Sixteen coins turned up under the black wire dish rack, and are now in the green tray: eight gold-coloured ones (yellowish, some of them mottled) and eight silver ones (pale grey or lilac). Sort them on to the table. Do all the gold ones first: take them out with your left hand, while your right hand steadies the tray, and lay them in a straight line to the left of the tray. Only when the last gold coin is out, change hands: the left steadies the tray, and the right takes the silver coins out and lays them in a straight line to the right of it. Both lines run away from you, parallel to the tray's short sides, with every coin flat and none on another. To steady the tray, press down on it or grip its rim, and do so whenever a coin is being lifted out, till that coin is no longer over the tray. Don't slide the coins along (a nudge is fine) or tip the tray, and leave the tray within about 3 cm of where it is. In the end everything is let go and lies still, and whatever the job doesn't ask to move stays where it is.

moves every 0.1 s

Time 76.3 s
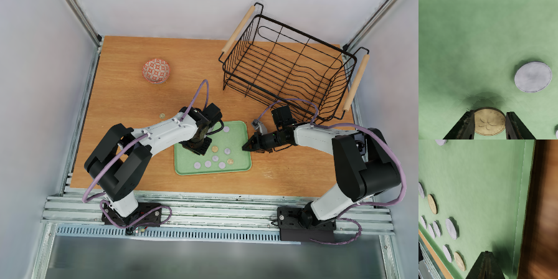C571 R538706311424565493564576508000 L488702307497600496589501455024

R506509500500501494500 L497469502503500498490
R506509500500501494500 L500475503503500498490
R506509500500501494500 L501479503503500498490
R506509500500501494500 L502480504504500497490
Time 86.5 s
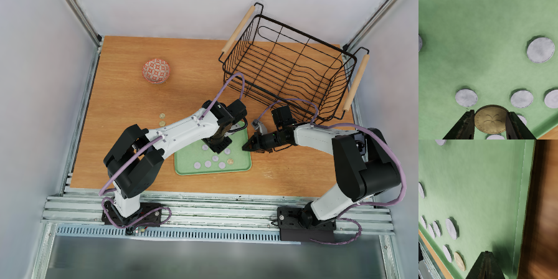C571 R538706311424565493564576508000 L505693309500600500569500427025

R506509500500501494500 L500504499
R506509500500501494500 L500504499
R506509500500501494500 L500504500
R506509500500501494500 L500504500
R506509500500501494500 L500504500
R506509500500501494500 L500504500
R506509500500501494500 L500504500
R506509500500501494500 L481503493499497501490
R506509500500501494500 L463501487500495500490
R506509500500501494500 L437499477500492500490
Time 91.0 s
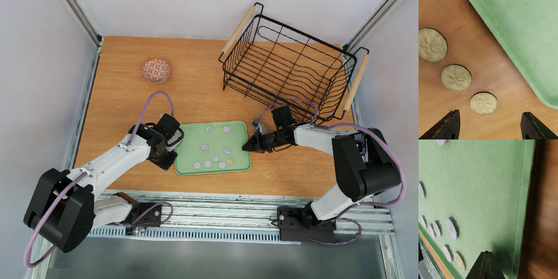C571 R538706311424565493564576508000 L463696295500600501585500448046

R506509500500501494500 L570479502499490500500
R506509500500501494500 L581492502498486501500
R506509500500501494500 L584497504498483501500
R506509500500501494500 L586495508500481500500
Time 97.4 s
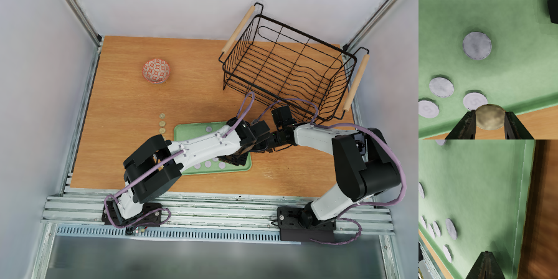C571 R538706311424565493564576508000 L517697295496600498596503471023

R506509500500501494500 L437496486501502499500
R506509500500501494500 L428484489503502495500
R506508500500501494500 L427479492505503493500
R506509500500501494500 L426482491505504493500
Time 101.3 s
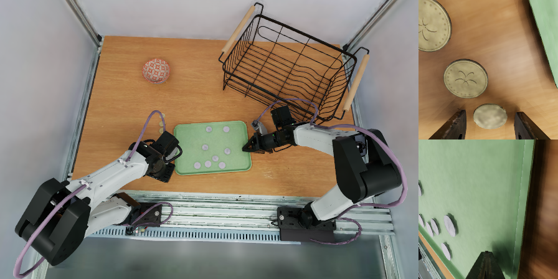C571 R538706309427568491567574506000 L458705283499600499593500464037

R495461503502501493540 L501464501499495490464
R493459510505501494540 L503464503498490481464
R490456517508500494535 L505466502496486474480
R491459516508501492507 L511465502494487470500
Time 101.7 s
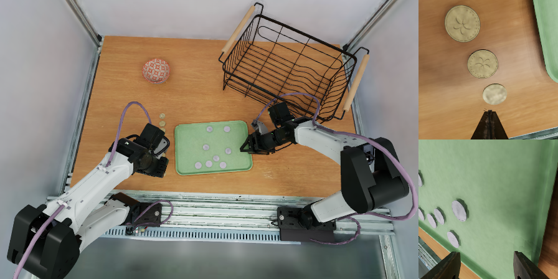C571 R539701307435575488575566505042 L457696286514599501597487477000

R485458519508501492500 L524467511494489467500
R478456522509500493500 L533469521496490465500
R471459527509500493500 L539477528497489464500
R468465528508501493500 L541483533497488463500
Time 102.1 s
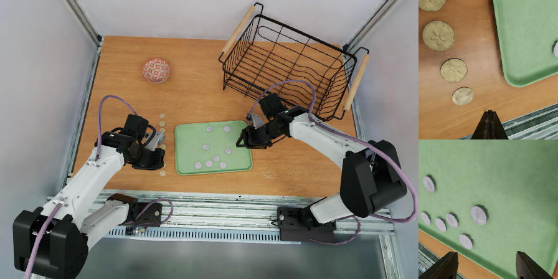C571 R534693311445583490582556510044 L463691289540592498591460493000

R467475527506502493500 L541489538499487462500
R468483525505502492500 L540493542500485462500
R468485525505502492500 L535502536502489471500
R466482527507502492500 L529509528502493479500
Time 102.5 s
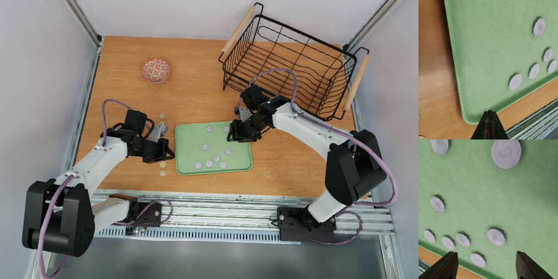C571 R526693316456589489588545512044 L472694298562578501578438507000

R465480528507502493500 L521511522503497486500
R465480527507502493500 L515511517504499490500
R466481526506502493500 L512509511504500492500
R467482525506502493500 L510506507503501493500
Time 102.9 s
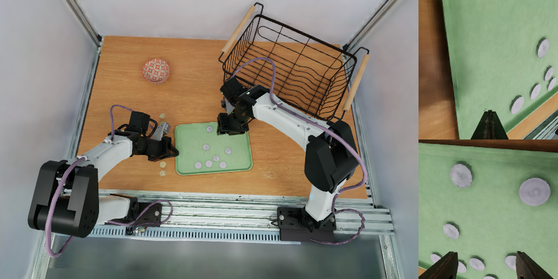C571 R517693323467594491593534515044 L474700301566575504574434509000

R468483523506502493500 L509505506503501494500
R469485521506502493500 L509506505502501494500
R473488519506502493500 L508507503502501494500
R476491517506502492500 L508507502501501494500
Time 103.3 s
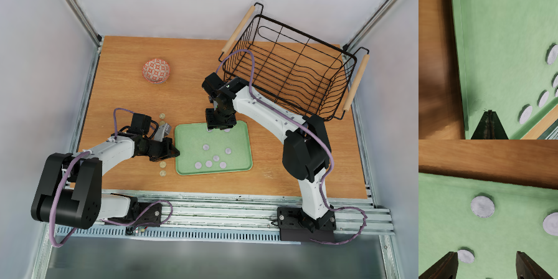C571 R510695328478597492596523517044 L474703302566575505574433509000

R482494513506502492500 L508504502501501494500
R486495511506502492500 L508502503501501494500
R490494508506502493500 L508501503501502495500
R491492508506502493500 L507501502501502495500
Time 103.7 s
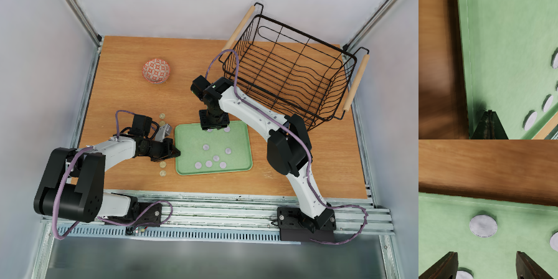C571 R508699329491599492598511518044 L475705303568573506573432508000

R492489508507502493500 L505503500500501496500
R492487509507501493500 L502505499500501497500
R492484507506501497500 L500508498
R493482506505502500500 L498510497
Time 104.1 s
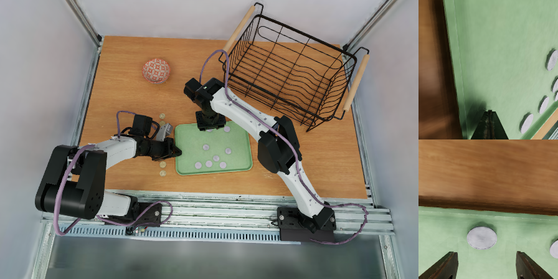C571 R507701330501600494598501519044 L476705303570571506571430506000

R494481506505502502500 L498510496
R491480508506503504500 L496510495
R489480509506502505500 L496510494
R488480509506502506500 L496510494498501502500
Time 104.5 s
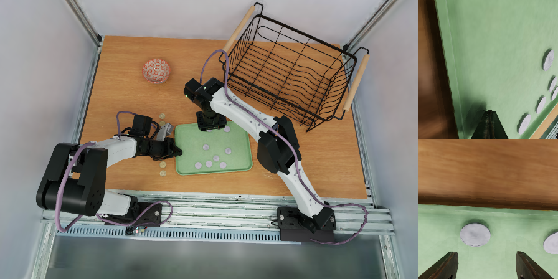C571 R508700330502600494598499519044 L477705304572569506569428505000

R488482508505502506500 L495510494498500503500
R492486504504501504500 L495510494498500503500
R494488503503501503500 L496509494498500503500
R496490501502500502500 L496509494497500503500
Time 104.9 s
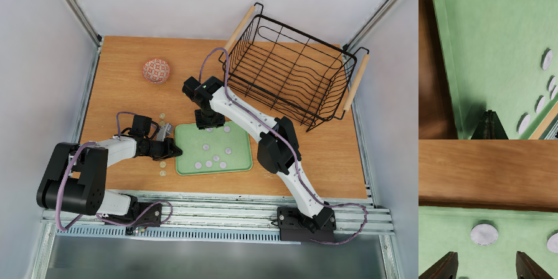C571 R506699331500600497598501517044 L477705304573568506568427505000

R497491502 L496509494497500503500
R499492502 L495509494497500503500
R500494501 L496509494497500503500
R501495501 L496509494497500503500
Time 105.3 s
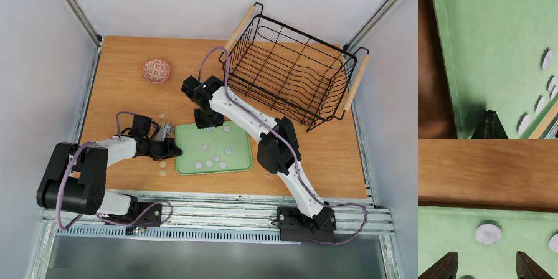C571 R506698331499600498598501517044 L477705304573568506568427505000

R500495501 L495509494497500504500
R500496500 L495509494497500504500
R501498500 L495509494497500504500
L496509495497500504500
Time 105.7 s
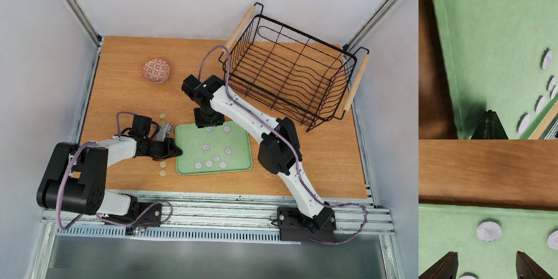C571 R505696331498600498598502517044 L477705304573568506568427505000

L496509495498500504500
L496509495498500504500
L495509495498500504500
R501508500 L495509494497500504500
R500514500 L495509494497500504500
R501520500 L495509494497500504500
R501525499 L496509495497500504500
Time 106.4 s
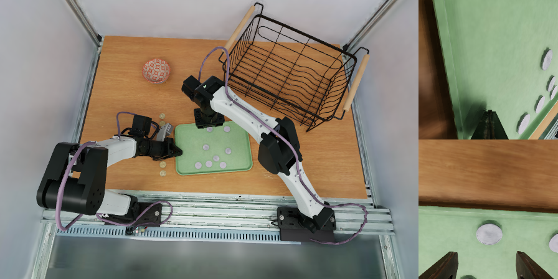C571 R505698331498600498598502517044 L477705304573568506568427505000

R501524500 L496509495498500504500
R500520500 L496509495498500504500
R499516501 L495509495497500504500
R500514500 L495509494497500504500
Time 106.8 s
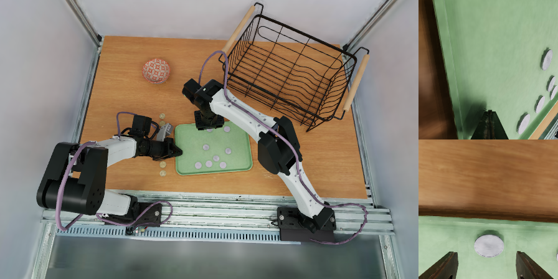C571 R505702331498600499598502517044 L477705304573568506568427505000

R501513500 L495509494497500504500
R502514499 L496509495498500504500
R502514499 L496509495498500504500
R502515498 L496509495498500504500
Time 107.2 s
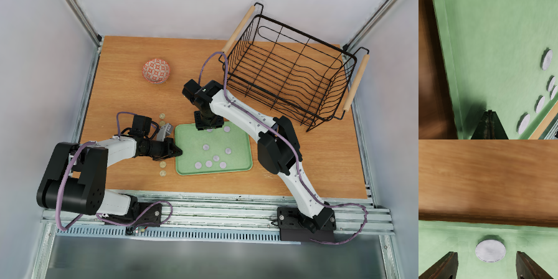C571 R505703332498600499598502517044 L477705304573568506568427505000

R502514498 L495509494497500504500
R503513498 L495509494497500504500
R502512498 L495509494497500504500
R502511498 L496509495497500504500
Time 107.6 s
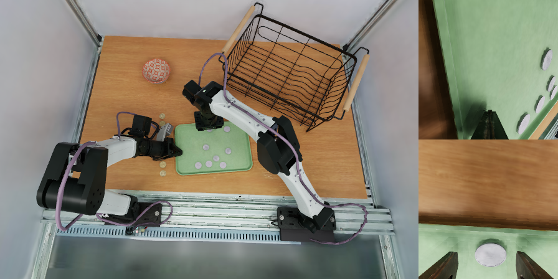C571 R505704331498600499598502517044 L477705304573568506568427505000

R502510498 L496509495498500504500
R502507499 L496509495498500504500
R501506500 L496509495497500504500
R501505500 L495509494497500504500
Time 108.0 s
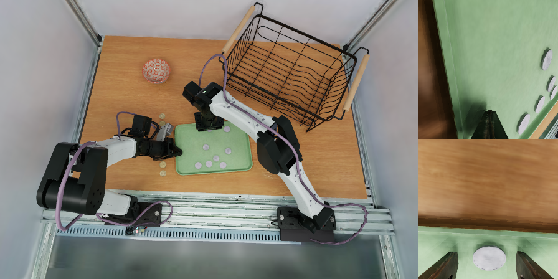C571 R505705331498600499598502517044 L477705304573568506568427505000

R501505499 L495509494497500504500
R501504499 L496509495497500504500
R501504499 L496509495498500504500
R501504499 L495509495498500504500
R501504499 L496509495498500503500
R501504499 L496509495498500504500
R501504499 L496509495498500504500
R501504499 L495509494497500504500
R501504499 L495509494497500504500
R501503499 L495509495497500504500
R501501499 L496509495498500504500
R501502499499500500471 L496509495498500504500
R501502499499500500471 L495509495498500504500
R502502499499500499481 L495509495497500504500
